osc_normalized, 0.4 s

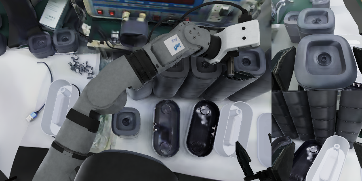R 166 -273 178, 88 39 -28, 39 -92 -6, 80. L 337 -210 262, 8 -93 -37, -100 -9 1, 79. Camera 105 10 708, 25 4 -97, 18 -98 0

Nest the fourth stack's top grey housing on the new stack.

[0.000, 0.000, 0.000, 0.000, 0.000, 0.000, -1.00, 0.000, 0.004, -0.005, 0.001, 0.000, -0.005, -0.95]
